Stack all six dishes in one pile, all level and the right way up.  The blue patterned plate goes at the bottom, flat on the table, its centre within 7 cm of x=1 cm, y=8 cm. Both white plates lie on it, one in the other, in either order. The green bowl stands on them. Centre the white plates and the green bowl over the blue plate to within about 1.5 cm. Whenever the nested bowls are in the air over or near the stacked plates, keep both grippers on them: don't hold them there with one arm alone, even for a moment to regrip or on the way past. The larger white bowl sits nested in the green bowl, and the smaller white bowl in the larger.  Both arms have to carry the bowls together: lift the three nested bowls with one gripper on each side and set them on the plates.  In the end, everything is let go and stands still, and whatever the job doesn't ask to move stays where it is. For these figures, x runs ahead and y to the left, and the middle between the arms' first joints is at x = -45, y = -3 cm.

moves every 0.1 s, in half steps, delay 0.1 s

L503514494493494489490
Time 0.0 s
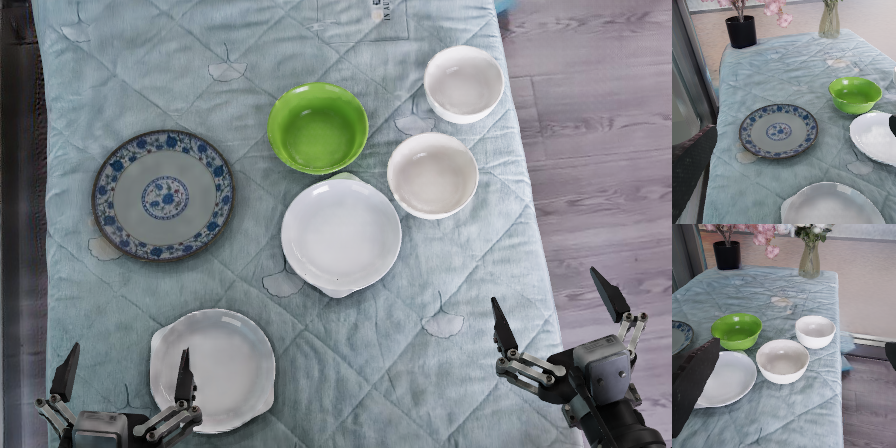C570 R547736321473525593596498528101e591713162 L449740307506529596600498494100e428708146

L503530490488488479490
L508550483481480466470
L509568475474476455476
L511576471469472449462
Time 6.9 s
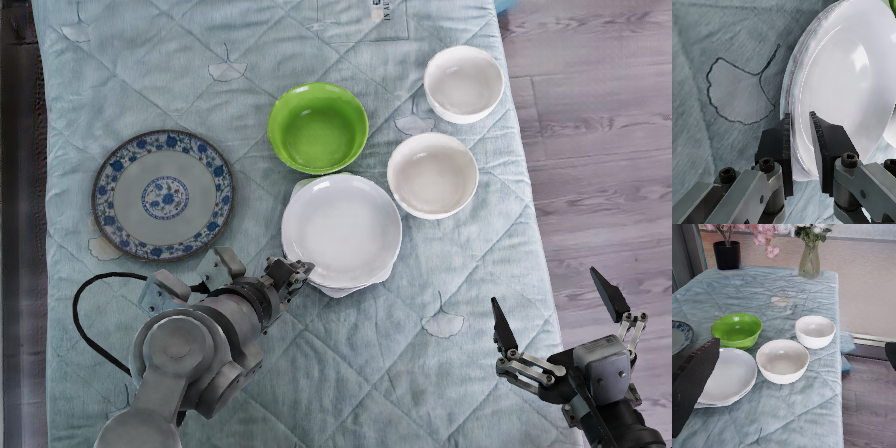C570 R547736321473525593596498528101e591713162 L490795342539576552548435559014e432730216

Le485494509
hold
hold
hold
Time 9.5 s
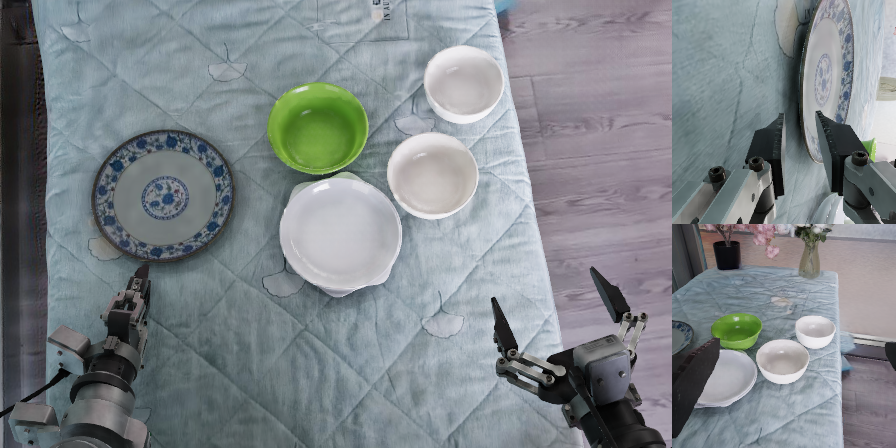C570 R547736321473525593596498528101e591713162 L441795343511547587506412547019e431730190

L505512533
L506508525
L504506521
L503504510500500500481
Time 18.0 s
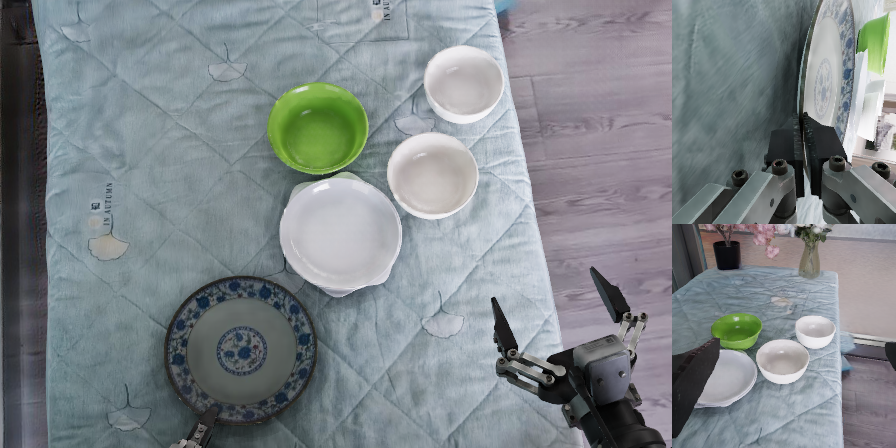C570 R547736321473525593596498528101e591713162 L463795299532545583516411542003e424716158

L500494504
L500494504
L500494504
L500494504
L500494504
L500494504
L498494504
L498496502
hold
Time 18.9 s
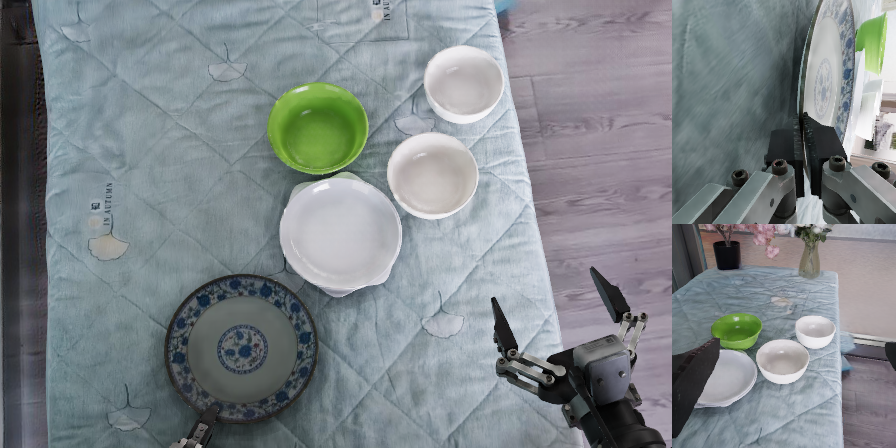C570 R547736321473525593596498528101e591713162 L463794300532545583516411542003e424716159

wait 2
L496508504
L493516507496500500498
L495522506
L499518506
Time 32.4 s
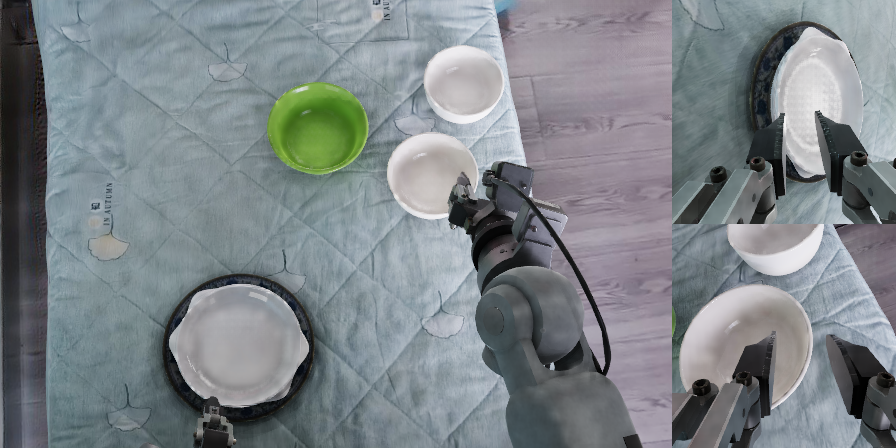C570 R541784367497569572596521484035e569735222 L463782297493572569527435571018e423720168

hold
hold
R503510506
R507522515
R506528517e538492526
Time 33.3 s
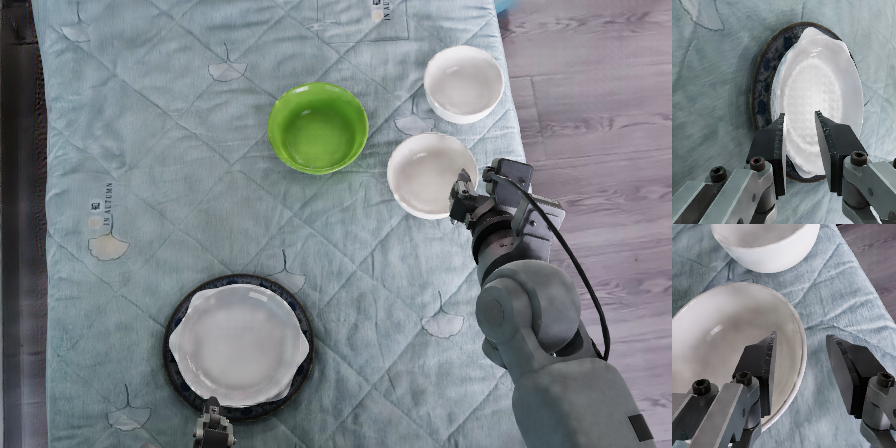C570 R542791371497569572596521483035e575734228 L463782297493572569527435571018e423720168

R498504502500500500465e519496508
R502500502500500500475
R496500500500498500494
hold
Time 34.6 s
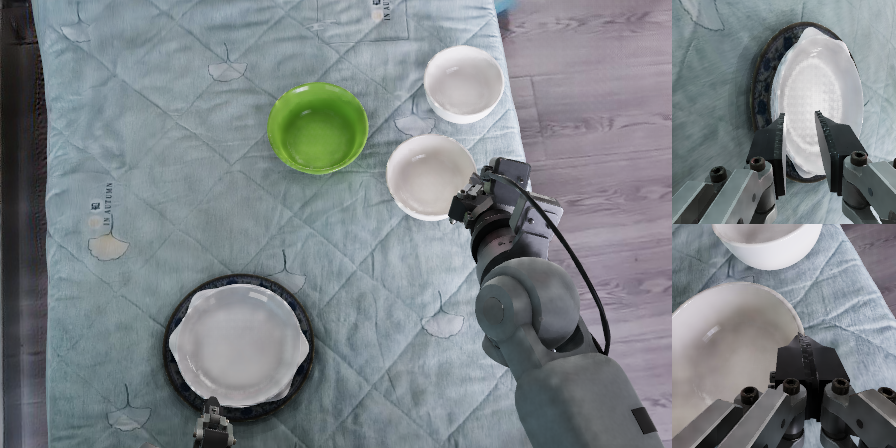C570 R541789371497570571597520484003e578732231 L463782297493572569527435571018e423720168

R457388526504492502497e524486543
R425402547506490501497
R392436555504492502497
R384478553500492502497e455478582
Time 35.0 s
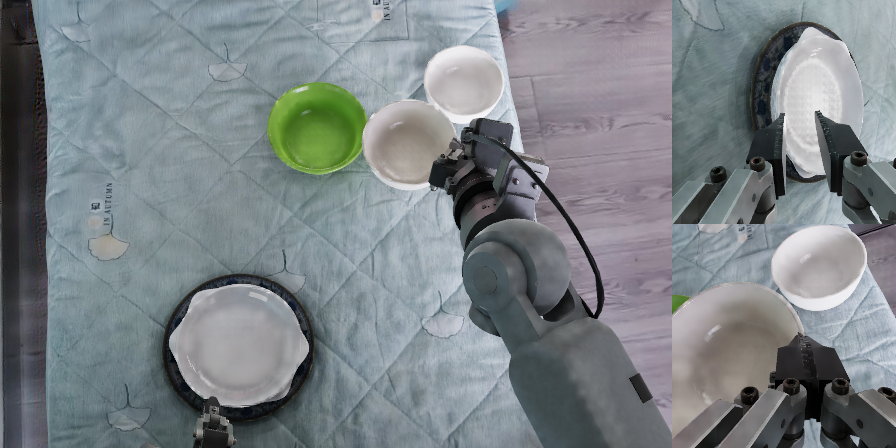C570 R527773377492569572597521490003e577730240 L463782297493572569527435571019e423720168

R396496552500494500497e467472583
R421510544500496498497
R428516535500496500497
R451516525e489478545
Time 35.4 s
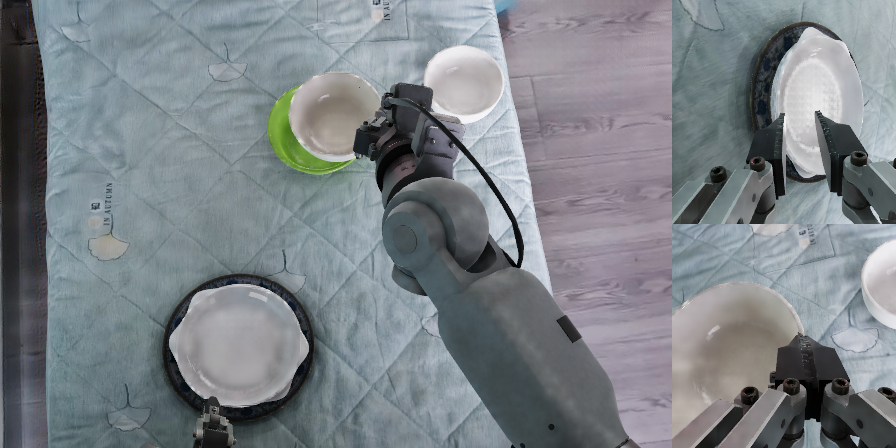C570 R509774386489569571597522494003e569726253 L463782297493572569527435571019e423720168

R466512521500498500497e504476543
R488504515
R497500508
hold
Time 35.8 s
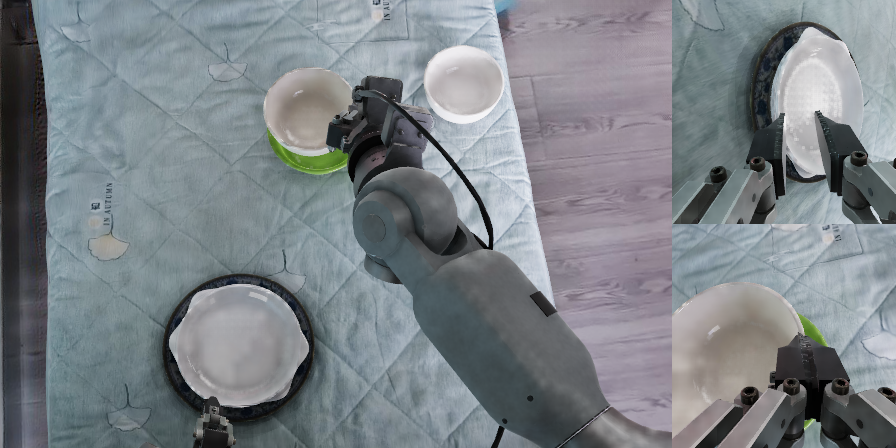C570 R505776388489570571598521495003e568723258 L463782297493572569527435571019e423720168

R500496504
R500496502
hold
hold
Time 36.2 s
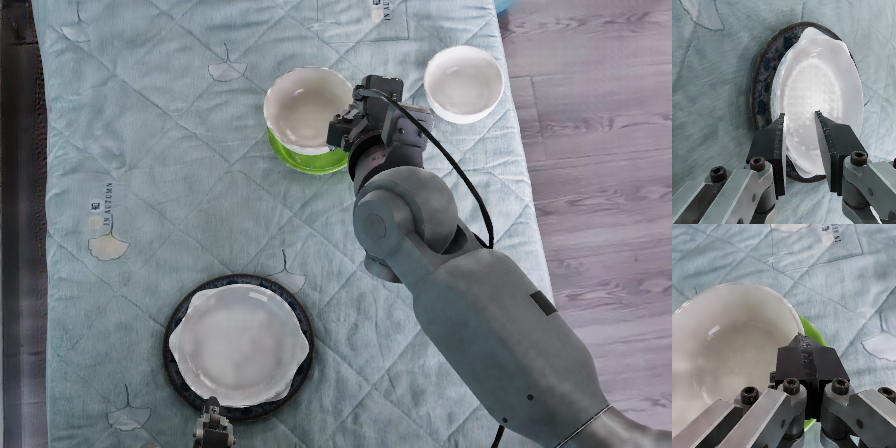C570 R505775388489569571598521495003e568723258 L463782297493572569527435571019e423720168

hold
R502518502
R506536505500500504497
R508552501e517492512
R508554501e516490516
R506544501
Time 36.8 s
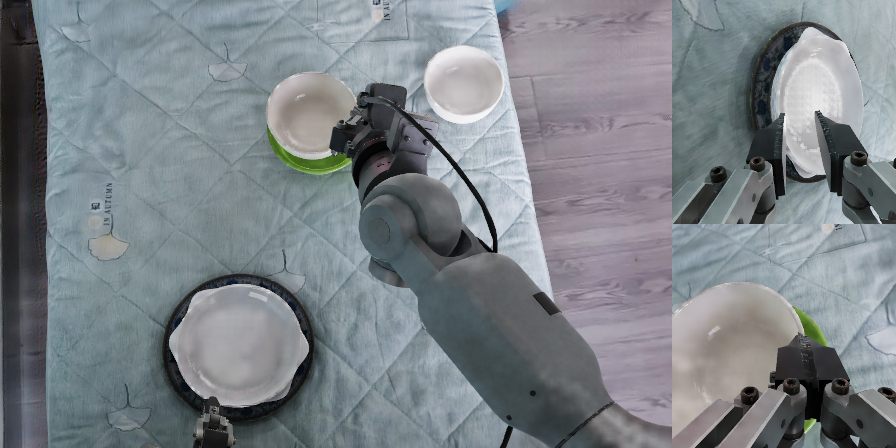C570 R506783389487569571597524495003e570722259 L463782297493572569527435571019e423720168

R502532500
R498518500500500500514
R494506499500500500514
R492498499500500500512e511488515
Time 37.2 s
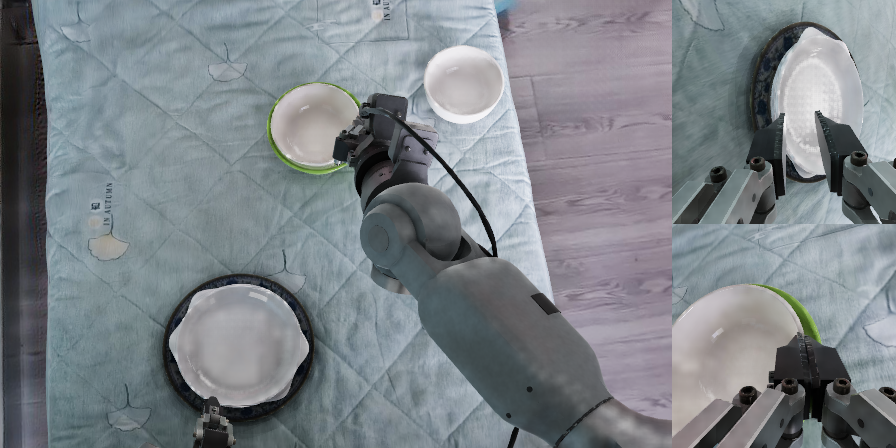C570 R506787389487569571597524495012e570721261 L463782297493572569527435571019e423720168

R492498499e512486517
hold
hold
R500504498
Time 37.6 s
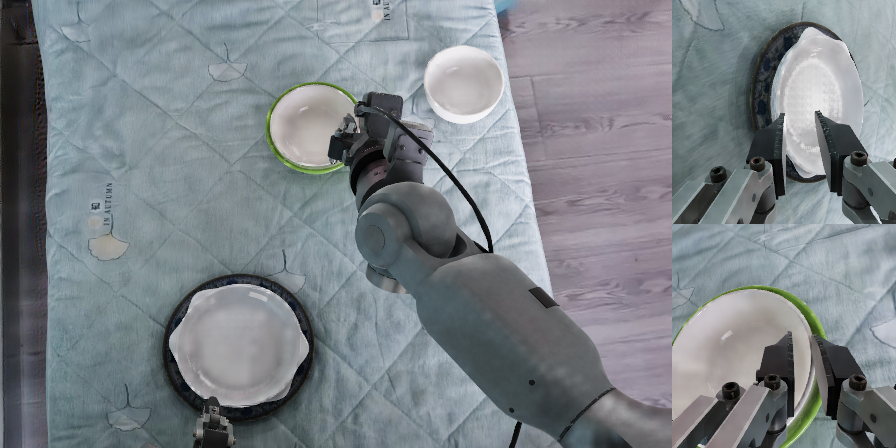C570 R505787389487569571597524495016e571720262 L463782297493572569527435571019e423720168

R500504498
hold
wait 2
R504480500
R506456501500504498500
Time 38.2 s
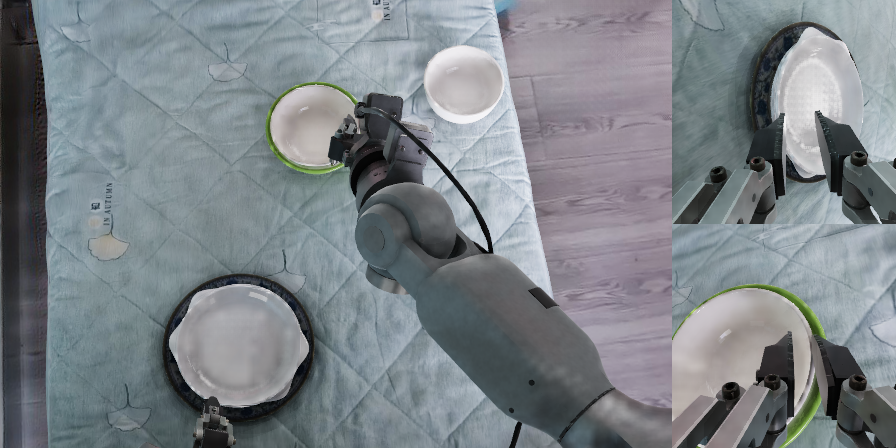C570 R505787389488570571597523494016e573720262 L463782297493572569527435571019e423720168

R545444511502508498507
R579446518500508498507
R622468527500512496513e566486501
R628478529502512498510
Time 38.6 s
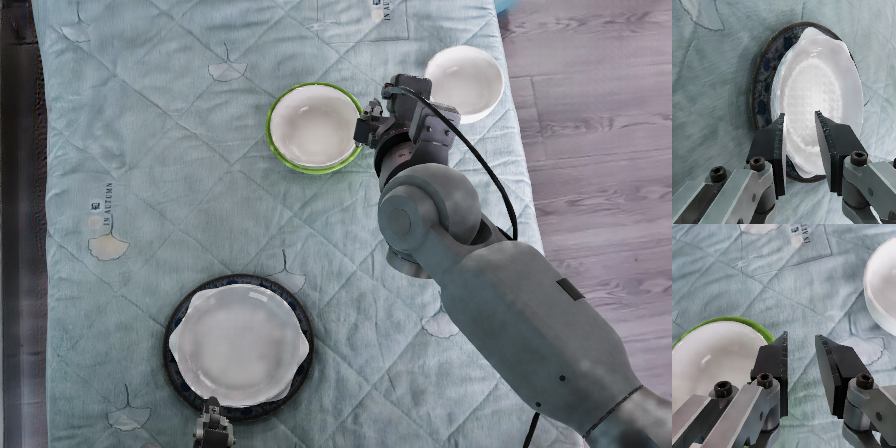C570 R520778392493570571597521488024e579719262 L463782297493572569527435571019e423720168

R622498528502510496509
R612512525500510496505
R593528517498510498500
R581530516500508498500
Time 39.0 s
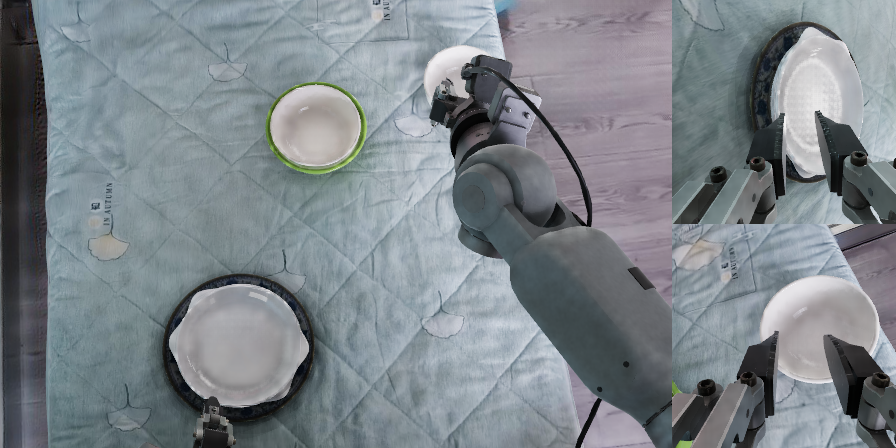C570 R542779397500570572596519481033e588717262 L463782297493572569527435571019e423720168

R557526512
R545520509500504498500
R524510504
R510502503
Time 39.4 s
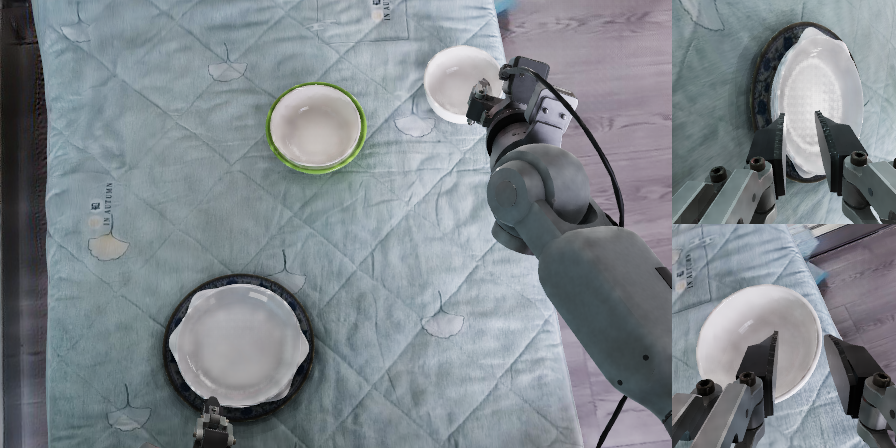C570 R550784398502570572596519479033e590716262 L463782297493572569527435571019e423720168

R504496502
R504496502
hold
hold
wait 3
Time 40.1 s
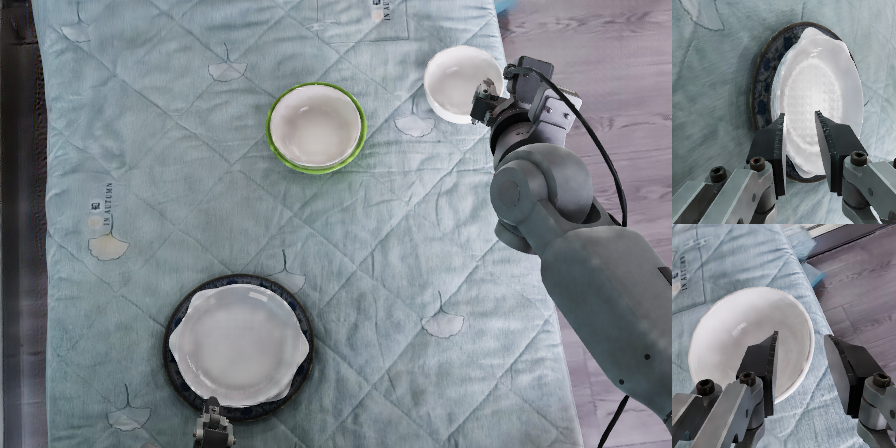C570 R550783399503569572596519479033e590716262 L463782297493572569527435571019e423720168

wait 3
R503512506
R505522513
R507532515
R505532515
R505528511
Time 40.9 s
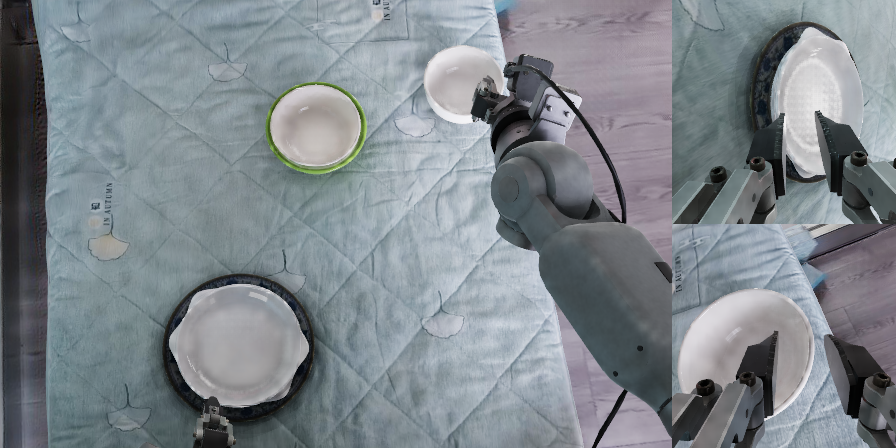C570 R551787402502569572596519479033e588715264 L463782297493572569527435571019e423720168

R503522508
R502514504498500500467
R500506502498500500467
R500502500500500500477
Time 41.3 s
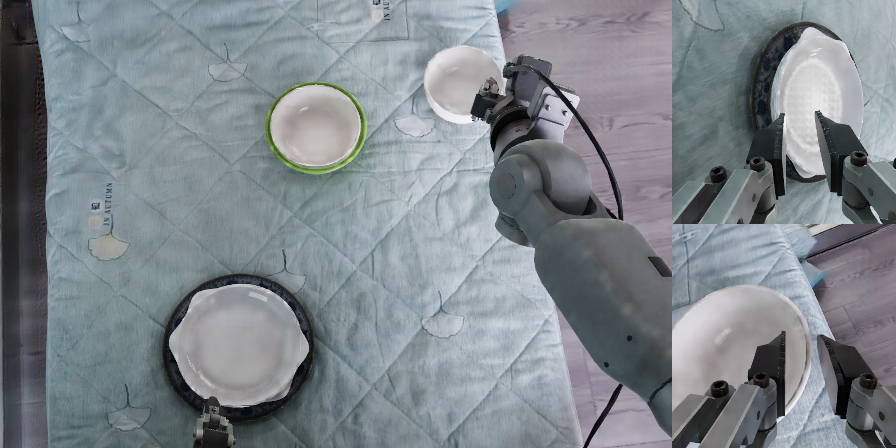C570 R552790403502569572596519479004e586715265 L463782297493572569527435571019e423720168

R498504498
R498504498
hold
hold
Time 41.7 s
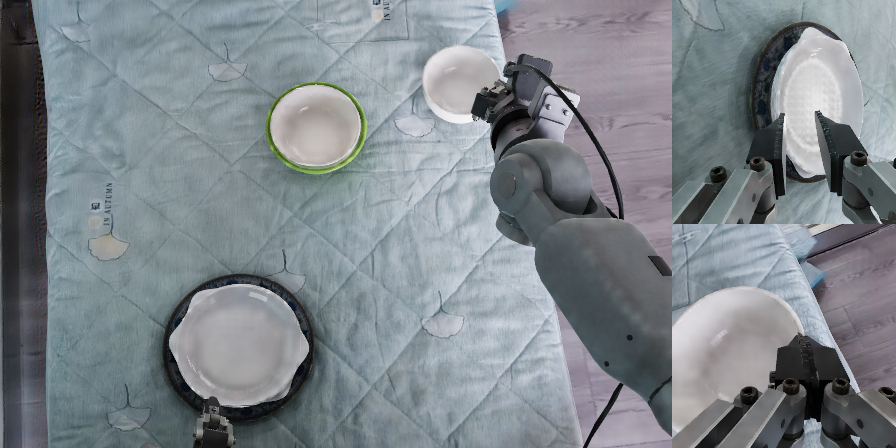C570 R552790403502569572596519479004e587715265 L463782297493572569527435571019e423720168

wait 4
R492476497
R484450494498496500497
R458406494500492500497
R441376492504490500497
R391404481504488502497
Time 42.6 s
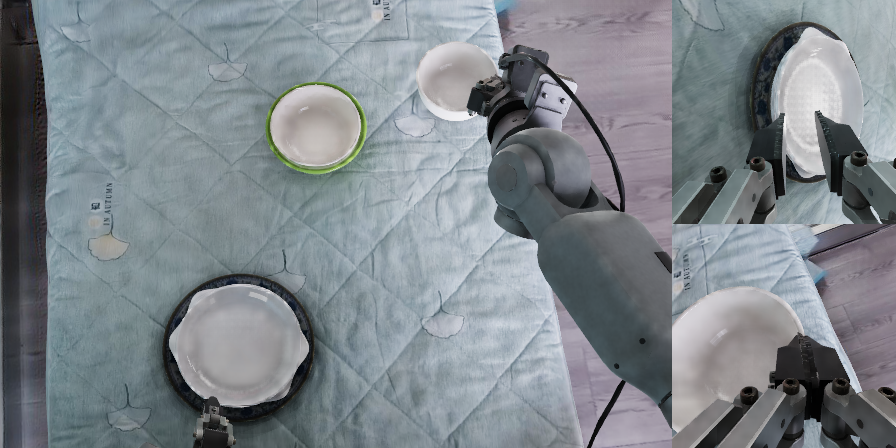C570 R545777400500571571597517483004e587715264 L463782297493572569527435571019e423720168

R364444470504488502497
R349482460502486502497
R361496462502488500497
R391508469500492500497
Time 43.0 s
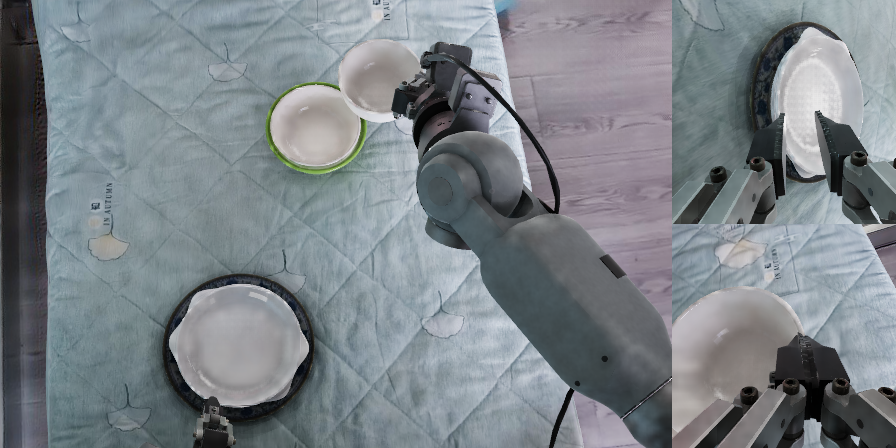C570 R519771393494570572598518491004e581717265 L463782297493572569527435571019e423720168

R406512474500492502497
R441514484
R459512490500496498497e487492513
R480506496e499490514
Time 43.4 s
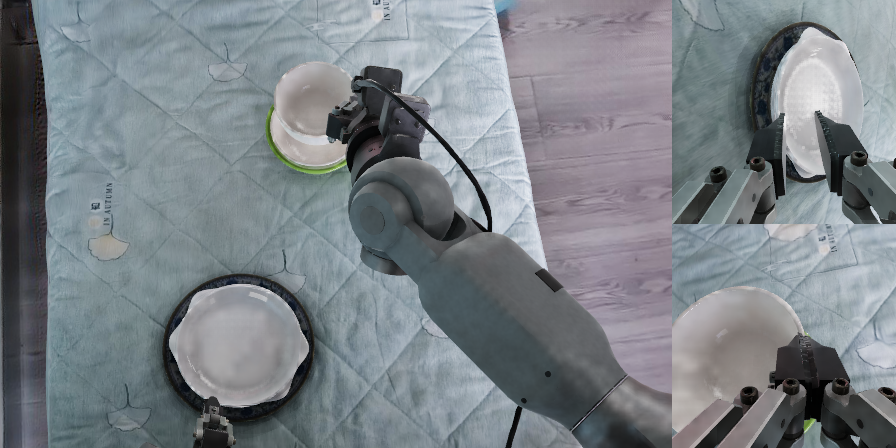C570 R503774388490570571598519495004e574718265 L463782297493572569527435571019e423720168

R498496504
R507494507
R506496505
R506496505
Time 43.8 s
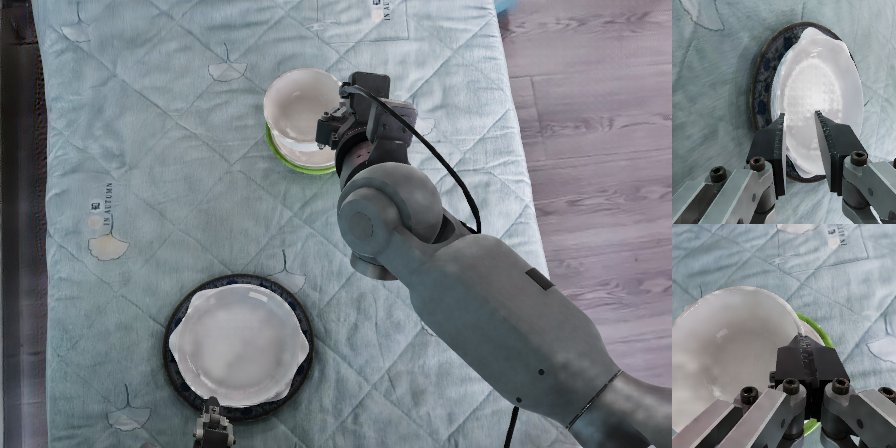C570 R503774388490570571598518496004e574717266 L463782297493572569527435571019e423720168

R504496504
hold
hold
hold
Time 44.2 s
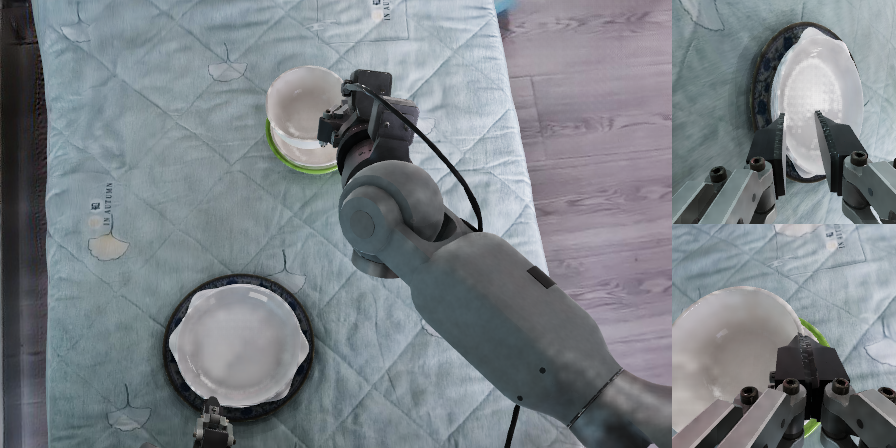C570 R503774389491570571598518496004e574717266 L463782297493572569527435571019e423720168

hold
R504518502500500502497
R506538503502500504497
R508554501
R508560497
R502548496
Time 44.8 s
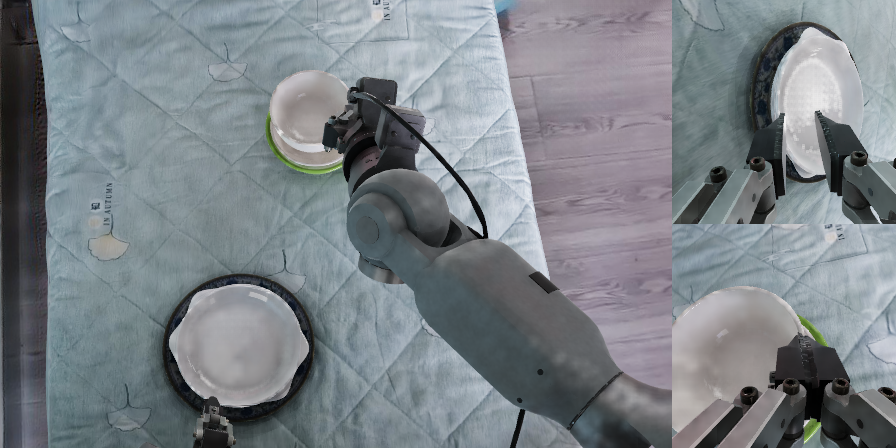C570 R504781390489569572598520495004e574717266 L463782297493572569527435571019e423720168

R498536496
R496520496498500500514e503492510
R494508497498500500514e507488513
R496498504500498498512
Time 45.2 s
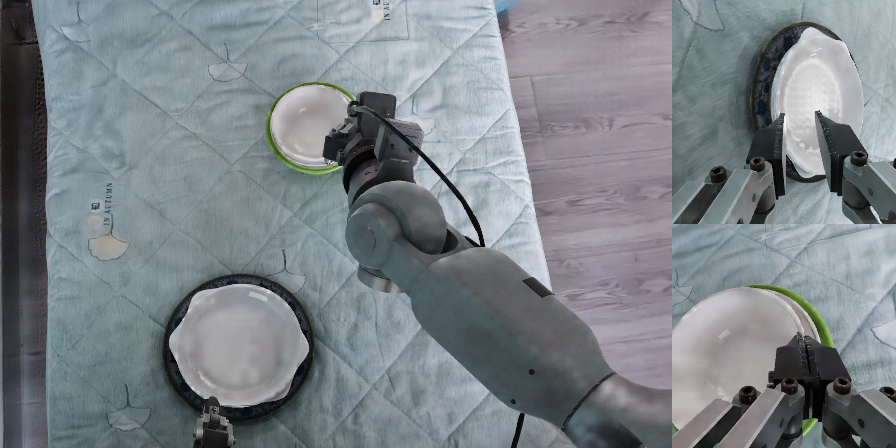C570 R504786389489569571598520495013e573717266 L463782297493572569527435571019e423720168

R496500500
R498504498
R498504498
R498504498
R496502498
R496502498
R496502498
R496502498
R496502498
hold
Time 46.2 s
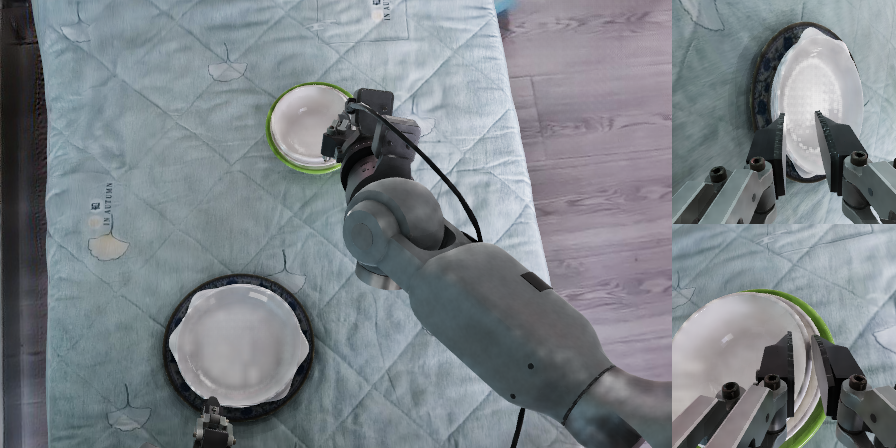C570 R503786390489569571598520495016e573716267 L463782297493572569527435571019e423720168

hold
hold
R502484496506504505511 L505498529501510506500
R507468493509506507511 L510494555503518512500
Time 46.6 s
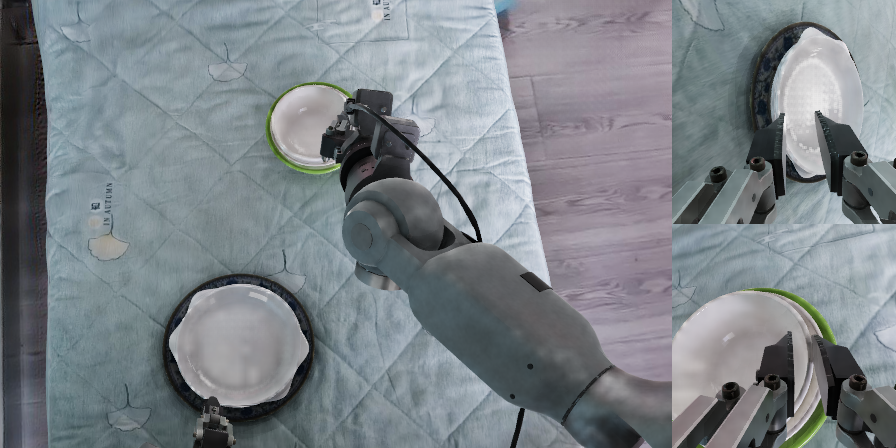C570 R503785390489568572598521495019e574717267 L464782299494572569530435570019e422721172

R511474489507506507523 L514490600506530521510
R511484489506504505517 L521490629507538527510
R507492493504502502512 L519486647509540529513
R504496496e514494505 L521488649507542529508
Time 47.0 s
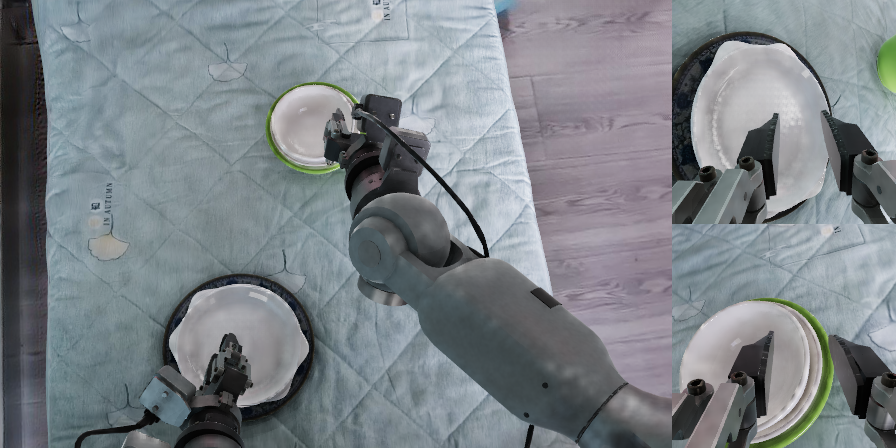C570 R505782387489565575597524493041e577718264 L468780322500568573556440556029e420725190

R504496500e511490509 L521490649507542531509e505510627
R504496502 L519490651509540531506e511502628
R502496502 L523498647507540529507
R502496502 L519502649507542531505
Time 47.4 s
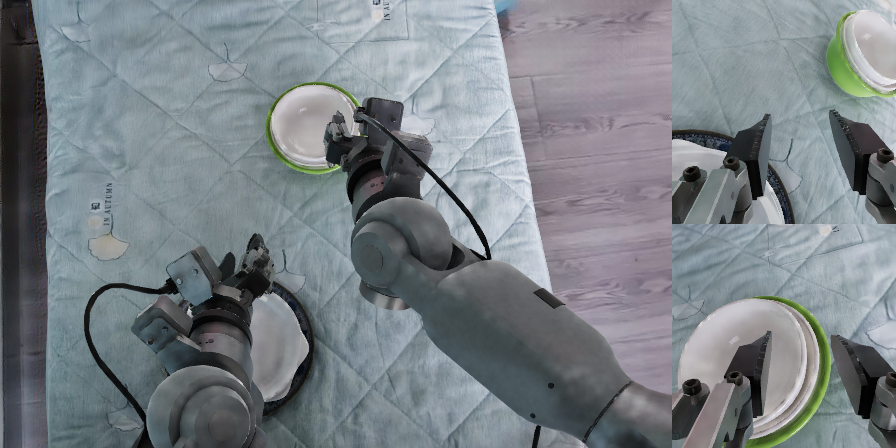C570 R505782387489565575597524493041e578717265 L473778351509565575582452532038e421725215

R502496502 L519506645505540529500
R502496502 L516512638505538529500
Re509490509 L512512616506532525500
Re509490511 L506514597504526522500e531464592
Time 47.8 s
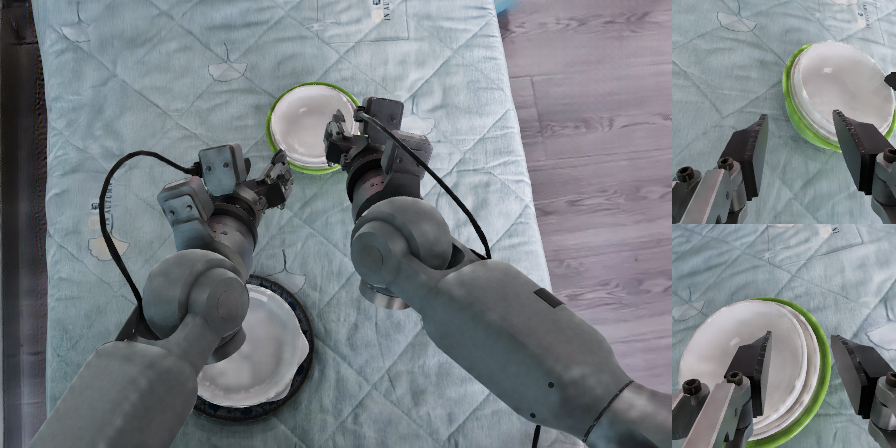C570 R505781387489565575597525493041e578717265 L478779377518564575595468504041e423718239

L505512571502518516500
L505510553501512510500
L500508524499506506500
L499504508
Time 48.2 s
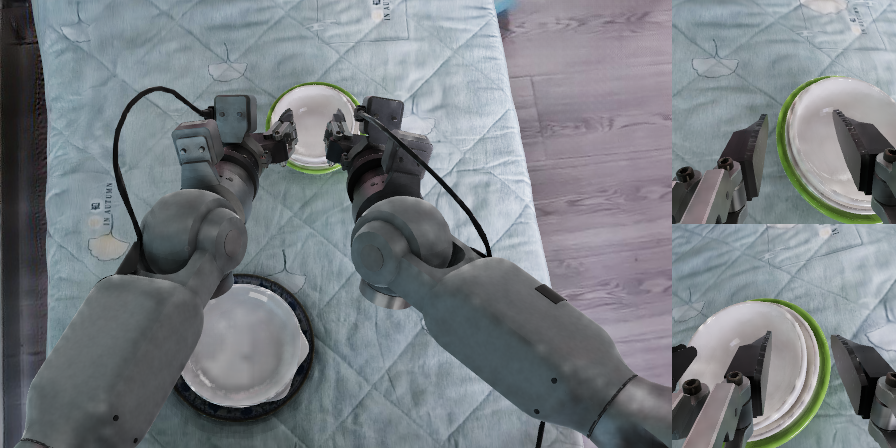C570 R505781388489565575597524493041e579716266 L479781388520564574597476495041e427714250

hold
hold
hold
hold
hold
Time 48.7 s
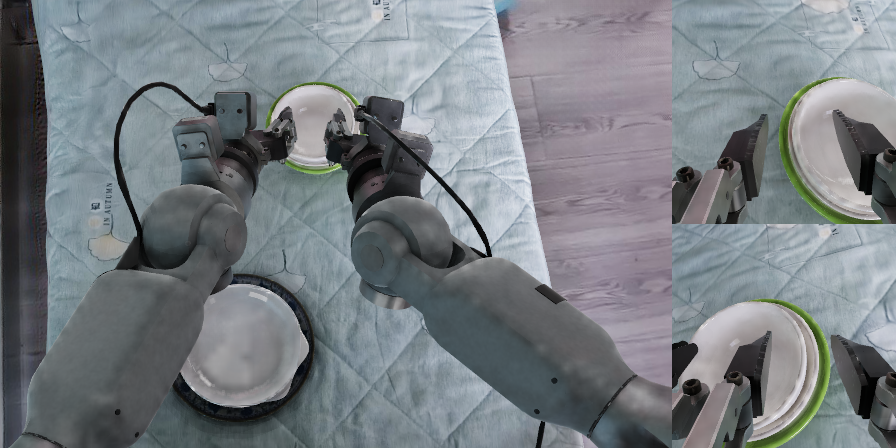C570 R505781388489565575597524493041e579716266 L479781388520565574597476494041e428713251

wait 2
R503514506 L501512506
R507526513 L503524514
R507536513 L503530514
R505534513 L501530514
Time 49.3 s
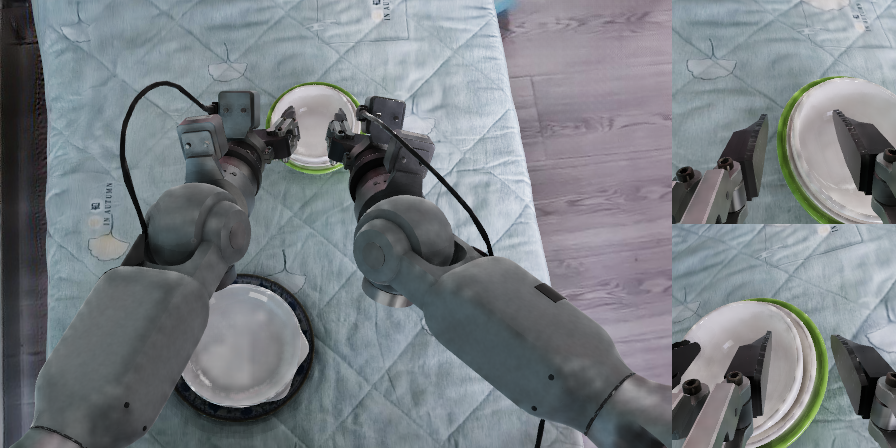C570 R506785389489565575597525493041e577716267 L480784390520565574597476494041e430713253

R501530510 L499526510
R501524510 L499522508
R499514506500500498460 L498512504500500500460
R500504502500500500460 L500504502500500500460
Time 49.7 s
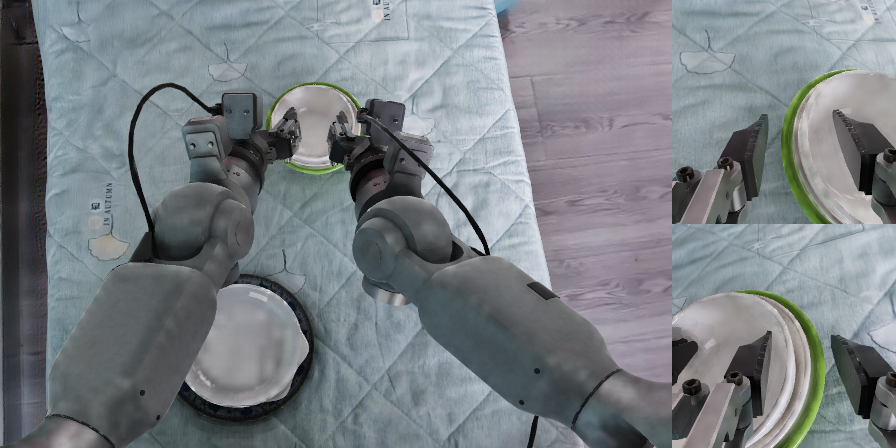C570 R506789391489565575597524493032e575716268 L480789392520565573597476494031e433713255

R500500502500498500469e503494506 L500498502500500500470
R500500502500500500479 L502498500500502498480
R500500502500500500479 L504498500500502498480
R500500502500500500479 L504498500500500500480
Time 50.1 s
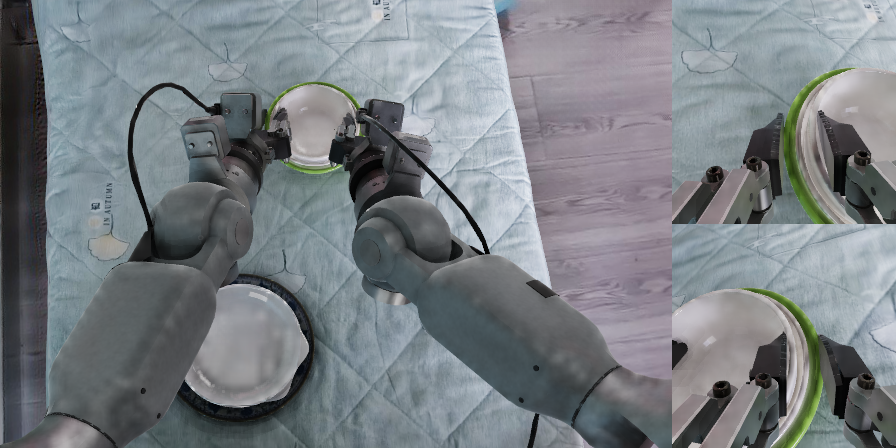C570 R506789391489565575597524493022e575715268 L479789392520565573597477494021e433713255

hold
L504498498
L504498498
L504498498
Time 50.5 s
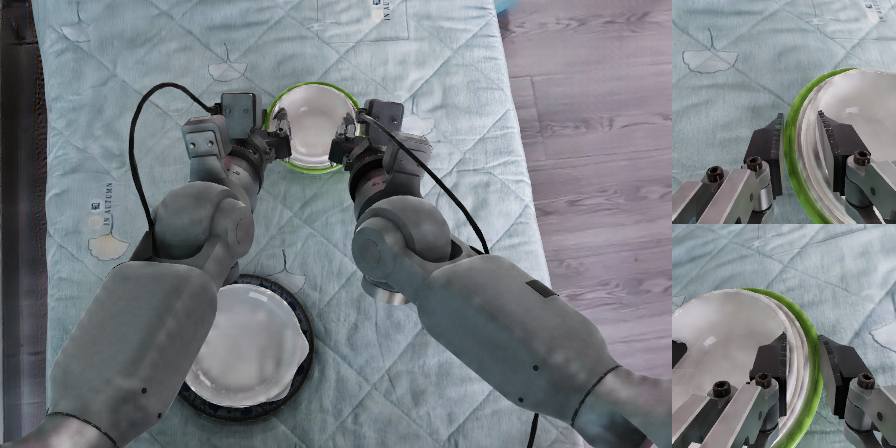C570 R505789391489565575597524493022e575715268 L479789392519565573597477495021e433713254

L504498498
L504498498
L504498498
L504498498
R498486496500496500490 L503484492500498498490
R497472492500494500490 L500470484500494498490
R492448481502488500490 L497446468502490498490
R485434470502484500490 L491432455502486498490
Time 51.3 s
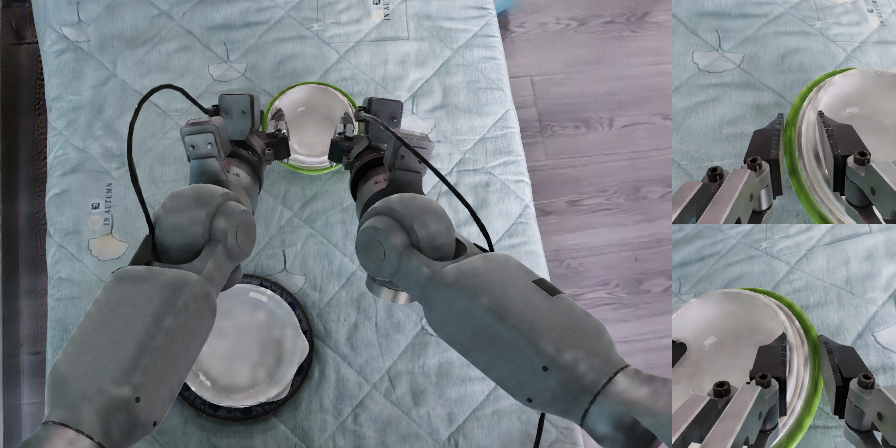C570 R504785389485565574597524498022e580714267 L478784388515566574597478500021e430715250

R477440447502480500490 L483438426502482496490
R469452428502478500490 L476452405502478496490
R463478410500476500490 L472478385500478498490
R462490404500476500490 L472490381500478498490
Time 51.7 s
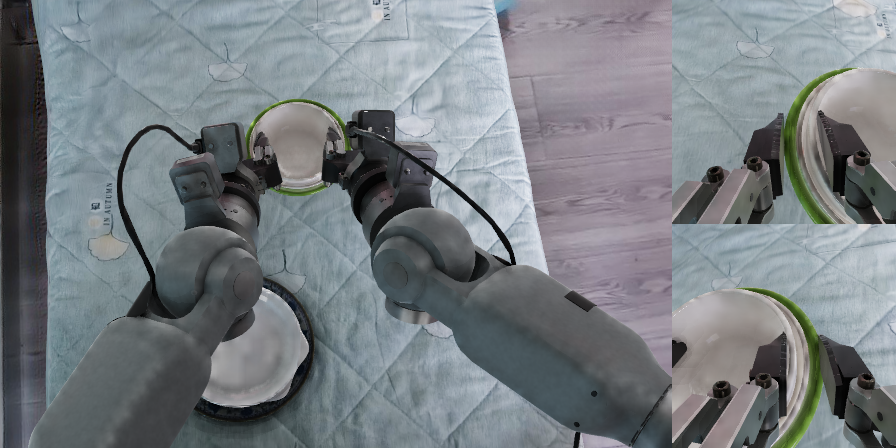C570 R498776375473565571596524513022e590714264 L472775371504565576596477515021e423720235

R460498401500476500490 L470498376500478498490
R460498401500476500490e532514461 L470498376500478498490
R458498401500476500490e526514460 L470498376500478498490
R460498401500478502490 L470498378500478498490
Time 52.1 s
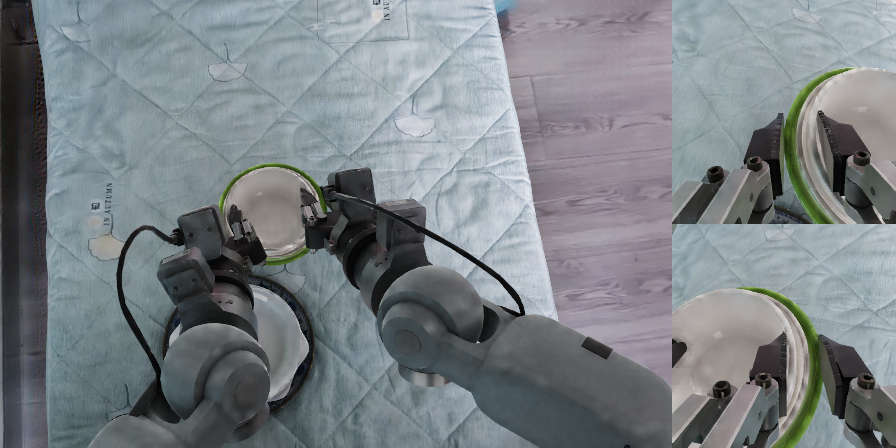C570 R489776355462566565592524530022e597715258 L464775347491565575592477531021e419724216

R459504405502478500490 L474504381500480498490
R461508408502478500490 L474508385500480498490e500504401
R466512420500482500490 L480512399500482498490e505502414
R473512433500486500490 L485514414500484498490
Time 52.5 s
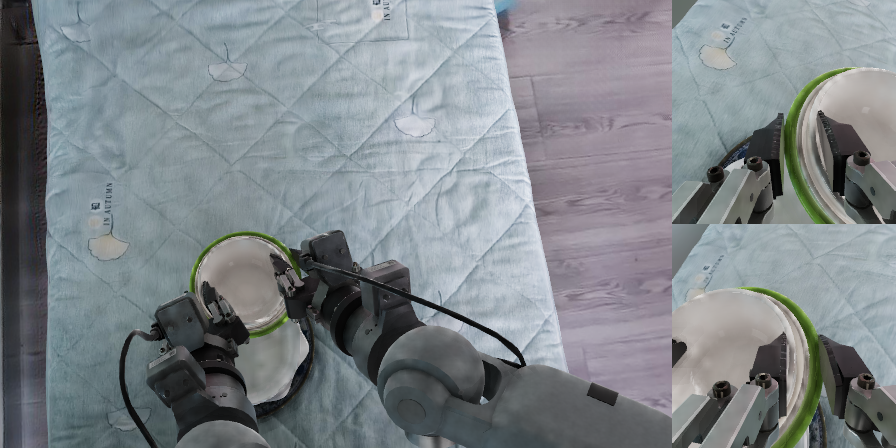C570 R481777337452565559587525543022e601716253 L457777325479565573587477545020e417725199

R481508454500490500490 L490510439500490498490
R487506467500492500490e502508482 L497508453500494498490
R493500485e501508486 L500502476
L505500490
